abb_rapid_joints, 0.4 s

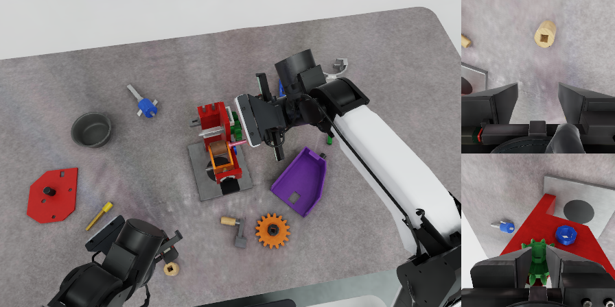R joints 17 116 108 -52 -24 -78, 456 -81 186, 31 53 -79, -90 -8 -42, 18. L joints -37 77 56 -52 -8 -60, 238 146 107, 29 -7 -95, -38 90 -19, 48. Camera 162 1 748, 38 -6 -92, -16 -99 0
T_ROB_R: MoveAbsJ [17.2,116.5,108.1,-51.7,-24.5,-78.0], vmax, fine, tool0;
T_ROB_R: g_MoveTo 17.8;
T_ROB_L: MoveAbsJ [-37.4,77.1,55.8,-51.6,-8.1,-60.2], vmax, fine, tool0;
T_ROB_L: g_MoveTo 47.7;

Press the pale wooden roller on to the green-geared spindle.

T_ROB_R: g_MoveTo 0.0;
T_ROB_L: MoveAbsJ [-39.1,78.3,55.9,-52.4,-8.7,-62.9], vmax, fine, tool0;
T_ROB_L: g_MoveTo 48.8;
